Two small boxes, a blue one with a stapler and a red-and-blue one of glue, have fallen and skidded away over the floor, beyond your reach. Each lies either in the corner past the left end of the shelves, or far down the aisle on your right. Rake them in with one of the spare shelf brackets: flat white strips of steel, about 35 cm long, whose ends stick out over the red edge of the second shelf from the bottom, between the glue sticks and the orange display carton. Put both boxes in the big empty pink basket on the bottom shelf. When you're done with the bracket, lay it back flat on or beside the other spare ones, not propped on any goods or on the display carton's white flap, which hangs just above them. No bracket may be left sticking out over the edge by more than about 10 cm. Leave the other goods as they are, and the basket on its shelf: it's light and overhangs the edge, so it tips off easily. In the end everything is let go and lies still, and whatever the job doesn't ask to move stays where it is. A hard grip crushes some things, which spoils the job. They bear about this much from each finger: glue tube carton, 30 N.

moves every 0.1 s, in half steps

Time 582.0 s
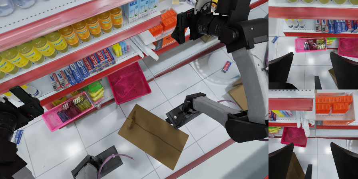C570 R549609354457553573586501550087 L412608276457554573586500550087

R492510501498506506463
R486520502498512513463
R470536504495522524479
R464542502496532534500
R463548501493540541500
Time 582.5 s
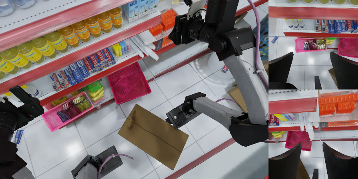C570 R543616355456549575589510545050 L412608276457554573586500550087

R467552501489544544500
R468552504489546546500
R469550505489548546500
R472552505491548547500
R473550508493550549500
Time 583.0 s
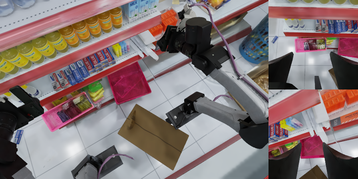C570 R534628355462543582591535524050 L412608276457554573586500550087

R475550507493550549500
R477550508493550549500
R479550509493550549500
R480554508493548549500
R481556506495548548500
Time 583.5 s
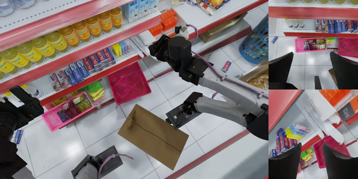C570 R526640355471536589580560502050 L412608276457554573586500550087

R481558506495548548500
R484554506495548548500
R487552505497548549500
R489552502499546550500
R490552500500544552500
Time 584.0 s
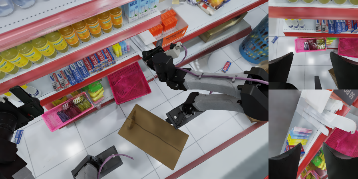C570 R518653355482531593558580485050 L412608276457554573586500550087

R494552501500544552500
R497552500503542551500
R503548500505540552500
R507548500506536553500
R513540502508532555500
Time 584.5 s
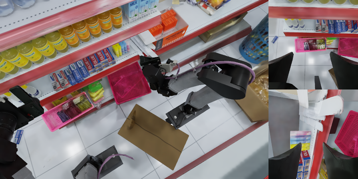C570 R515664355492525596526594478050 L412608276457554573586500550087

R517538504507530552500
R516524502505522535500
R520516502505518531500
R523506506509516533500
R523514506506514526500
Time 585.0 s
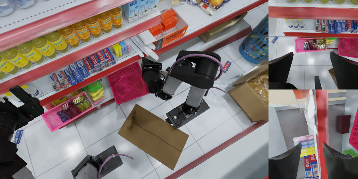C570 R517669356496520598499598480050 L412608276457554573586500550087

R525514506503512517500
R524506507505512518500
R527504510506514516500
R531508512504514515500
R529508511504512512500
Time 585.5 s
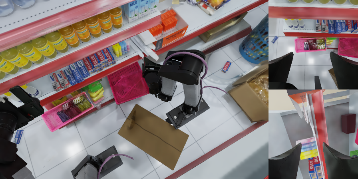C570 R519670356498517599488598483050 L412608276457554573586500550087

R524504507503510510500
R518504505501508506500
R514500505500508503500
R514500505500508503500
R514500505500508503500
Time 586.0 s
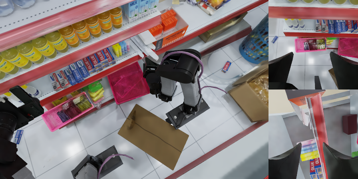C570 R520671357499516599485598484050 L412608276457554573586500550087

R511498505500506503500
R509498504
R506500502
hold
hold
